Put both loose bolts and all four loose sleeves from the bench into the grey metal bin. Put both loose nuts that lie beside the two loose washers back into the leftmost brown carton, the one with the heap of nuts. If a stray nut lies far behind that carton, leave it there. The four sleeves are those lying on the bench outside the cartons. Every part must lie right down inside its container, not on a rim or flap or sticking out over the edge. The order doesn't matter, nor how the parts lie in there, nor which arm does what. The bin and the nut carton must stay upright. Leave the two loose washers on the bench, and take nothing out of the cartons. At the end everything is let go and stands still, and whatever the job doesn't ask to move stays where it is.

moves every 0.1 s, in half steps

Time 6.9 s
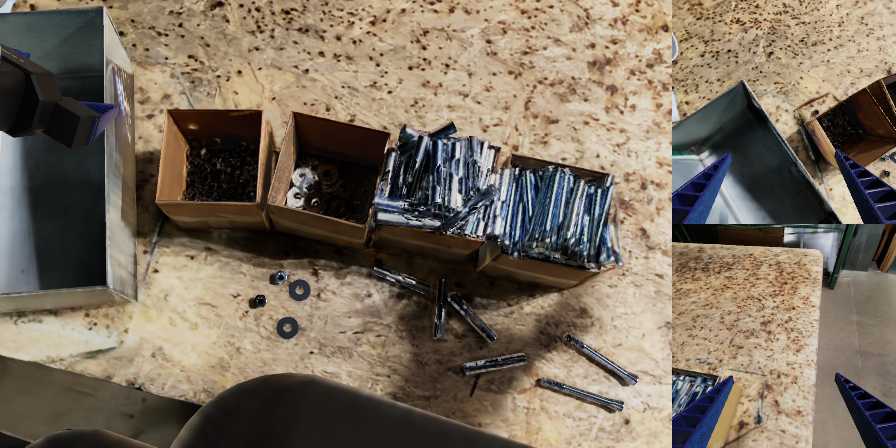C576 R592636297500559581600502498103e592637197 L434637319529583548586499450103e367584244

L502500500e500502500
L506502497497496494500e500508502
L513502494494492489500e499518504
L523504490489490484500e500526510
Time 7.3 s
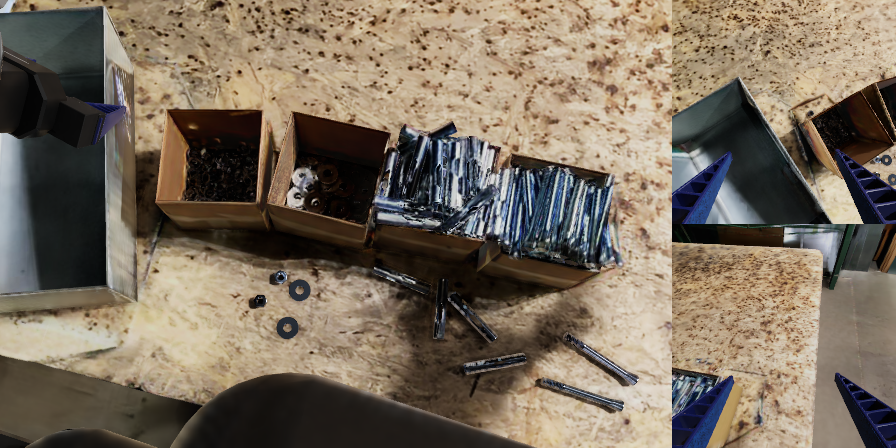C576 R592636297500559581600502498103e592637197 L436637318532583546588492453103e367587245

L532504488486488480500e501532516
L540506485484488477500e504540520
L551504481481490475500e507544527
L559504477477492476500e512544534
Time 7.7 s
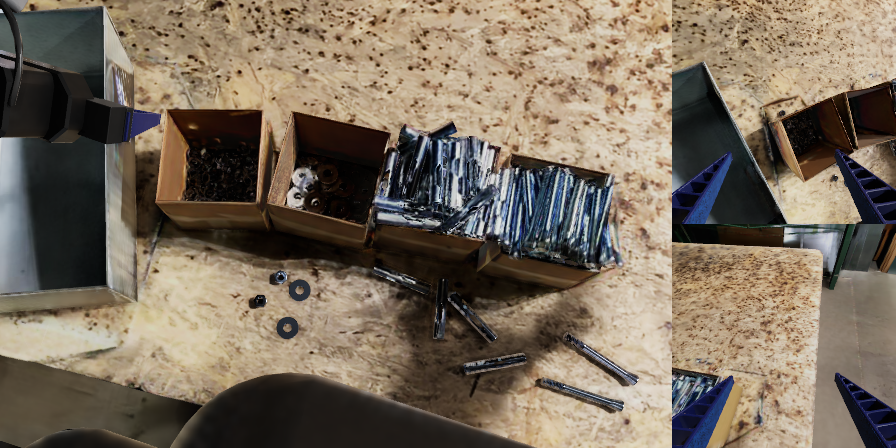C576 R592636297500559581600502498103e592637197 L445639313542582538589471464103e368595249

L568502474478496478500e516540542
L574500469476498480500e521538547
L577498464474500482500e528534552
L575496462477502486500e530530554
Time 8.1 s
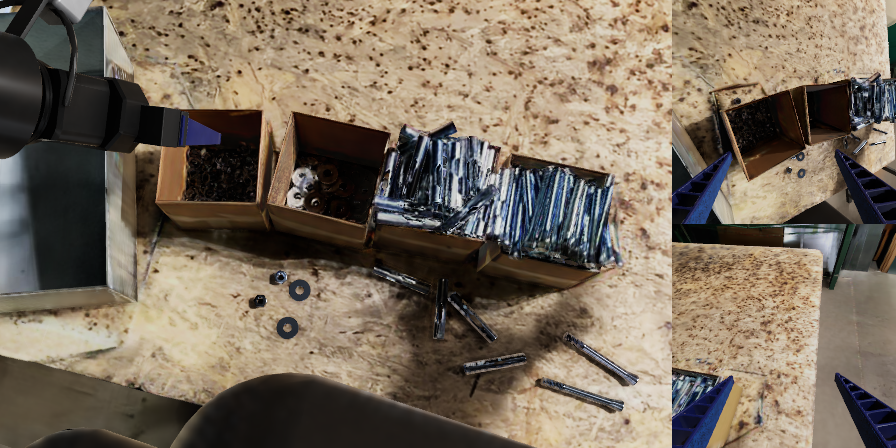C576 R592636297500559581600502498103e592637197 L459639307552581525584454472103e372602258

L568496461478506490500e532522553
L562496461481508493500e533514551
L553494464483506497500e532508545
L541496468488506500500e529504537
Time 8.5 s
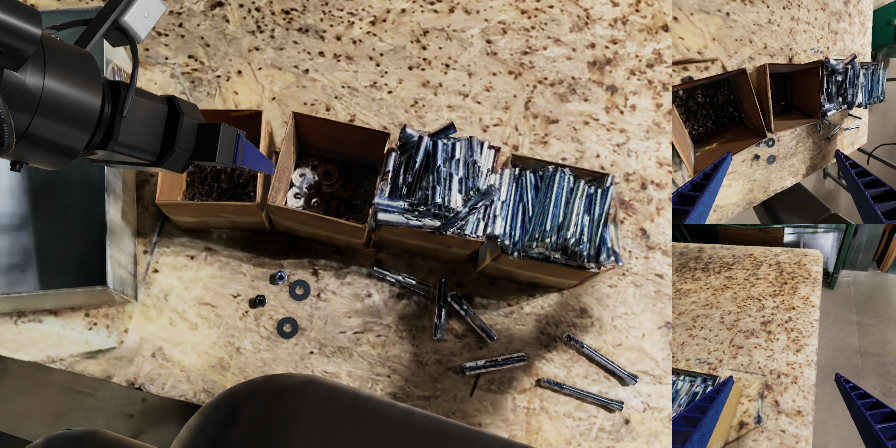C576 R592636297500559581600502498103e592637197 L473639298557581510581446476103e378605268

L529496479492506501500e521502529
L518498487496504501500e513500516
L508498497e505500505
hold
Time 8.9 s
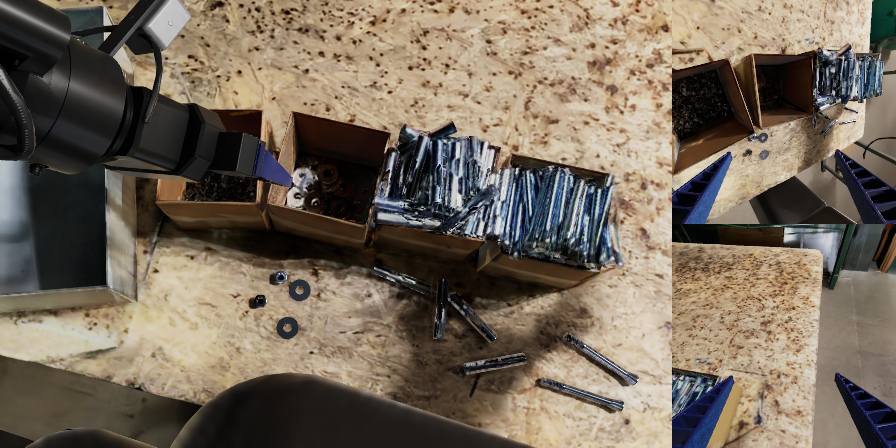C576 R592636297500559581600502498103e592637197 L476638296557582506581446476103e381605272

hold
hold
hold
L520504486500502500460
L538508475500504502460
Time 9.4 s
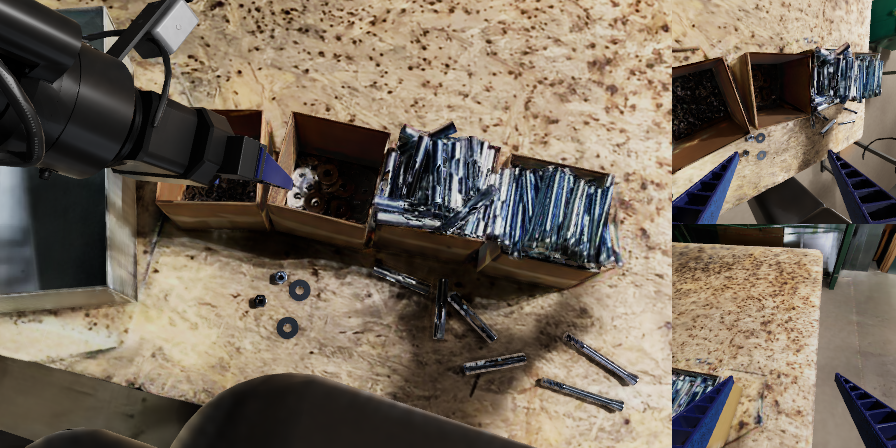C576 R592636297500559581600502498103e592637197 L478639294557582506581446476080e384606275

L571520453507520507460
L595532438512534512462
L604544425517548517475
L604550425524554518490
